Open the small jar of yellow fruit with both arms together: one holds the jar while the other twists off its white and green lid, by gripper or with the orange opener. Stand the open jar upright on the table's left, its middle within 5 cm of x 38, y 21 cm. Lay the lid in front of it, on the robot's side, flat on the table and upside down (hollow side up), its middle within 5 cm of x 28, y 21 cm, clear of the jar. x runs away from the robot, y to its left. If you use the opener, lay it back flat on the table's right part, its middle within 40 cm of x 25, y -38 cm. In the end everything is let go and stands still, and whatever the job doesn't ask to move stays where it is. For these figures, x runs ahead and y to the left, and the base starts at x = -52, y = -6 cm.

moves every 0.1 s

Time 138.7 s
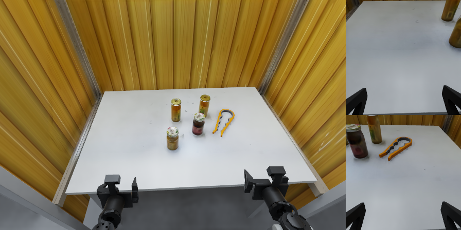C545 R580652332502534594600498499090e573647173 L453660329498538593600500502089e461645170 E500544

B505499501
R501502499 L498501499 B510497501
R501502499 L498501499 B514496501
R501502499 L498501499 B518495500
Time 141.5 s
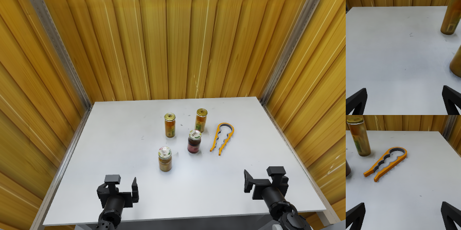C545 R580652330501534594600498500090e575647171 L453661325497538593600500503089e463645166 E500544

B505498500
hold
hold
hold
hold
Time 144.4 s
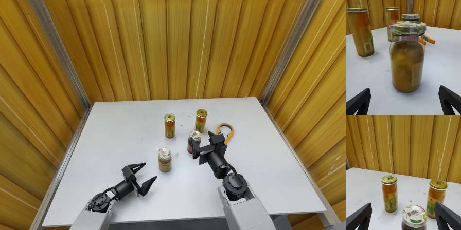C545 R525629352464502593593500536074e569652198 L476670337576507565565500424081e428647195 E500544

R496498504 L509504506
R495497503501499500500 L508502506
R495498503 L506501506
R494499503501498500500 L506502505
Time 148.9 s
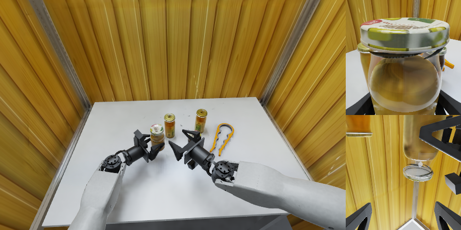C545 R501631354431502572428501431074e633612262 L485652364576510564564499423064e433649221 E500544

R484494506501492501500 L501490501
R484498501500493501500e495490517 L501489501503500499490
R489499500500495501500e498488516 L501488501503500498490
R492497502501496500500 L501489501503501498490
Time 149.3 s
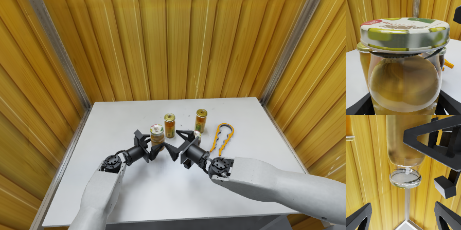C545 R496632353424503565435500424074e631609268 L485652364577509564564499423064e433649221 E500544

R494490506502497501500 L501490501
R492495503501496501500 L500493501
R490498500500496501500e496491512 L500494501
R491500500500496500500e497490514 L500497501
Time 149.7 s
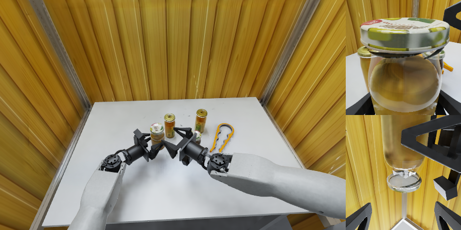C545 R493632354421502562438500421074e630607270 L485650364577507563564499423064e433649221 E500544

R493496502501497500500
R497492505
R498496502
hold
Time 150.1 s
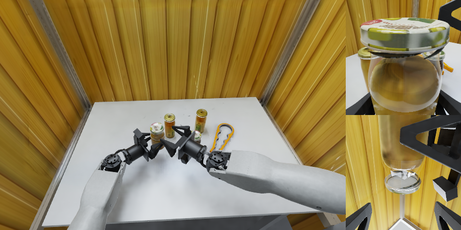C545 R492630355420501561439501420074e629606273 L485649365577507563564500423064e433649221 E500544

hold
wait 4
R492503506
R485505513500499501500
R479504515
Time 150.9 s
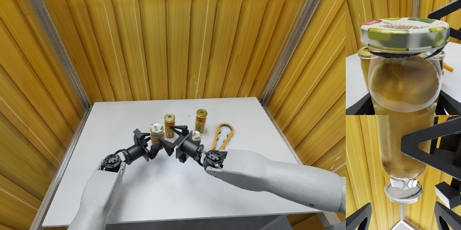C545 R489632358420501560440500420074e626607275 L485650365577507563564500423064e433649221 E500544

R477499514
R485497509e488493516
R488498509e490491516
R490496512
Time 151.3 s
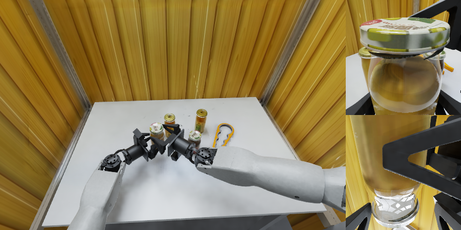C545 R482633361419500559441499419074e620606280 L485650365577507564564499423064e433649222 E500544

R490494513
R493498506501500500460
R496498501501500500460
R499499500500500499460
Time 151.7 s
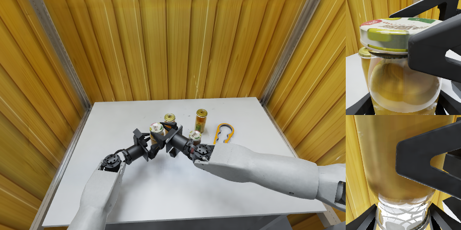C545 R481632364420500560440500420058e618606282 L485650365577507564564499423064e433649222 E500544

R500499500500500500460
R501499501500500500460
R501499501500500500460
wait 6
R500500499500496500490 L500500500500504501490
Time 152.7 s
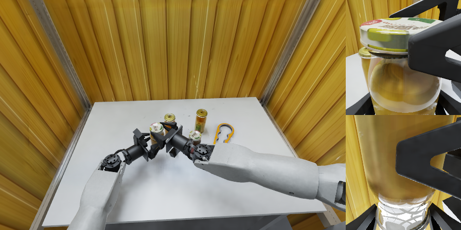C545 R481632364420500559441500420058e618606282 L485650365577507563564499423064e433648222 E500544

R499500499500492500490 L500500499500507500490
R498499497501485500490e502488508 L500499499500513500490
R498499498501482500490e501487510 L500499498500517500490
R499497498501480500490 L501499499500519500490
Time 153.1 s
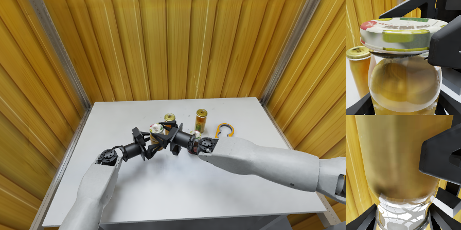C545 R481632363409500541459499409058e618602284 L485650363588507548548499412064e428646229 E500544

R501498503501483500490 L499497502501517500490
R499498502501483500490 L498498504500516501490
R498498502501483500490 L497500503499516500490
R498498501501483500490 L497499503500516500490
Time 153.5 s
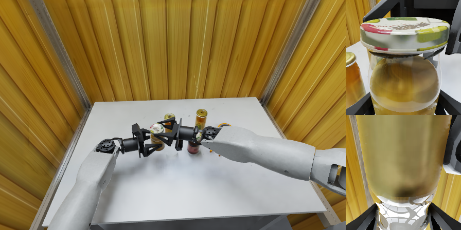C545 R481632362401501515485500401058e615600288 L485650362597508524524500403064e425641241 E500544

R497498502501483500490 L497499504500516500490
R497497502500484500490 L497499504499515500490
R497497503500485501490 L496498505499514500490
R497498503501488501490 L497498505499511499490
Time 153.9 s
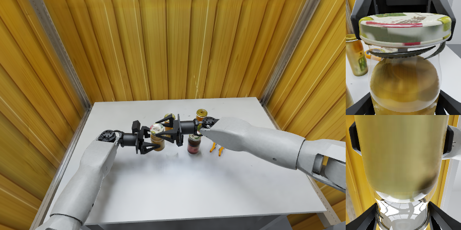C545 R481631361400501494506499400058e609598292 L485650362600508504504501400064e425637252 E500544

R497500503501490500490 L497498505499509499490
R498497502500495500490 L499498505499504499490e493490514
R499493501 L499499504e489492506
R498493500 L497500503
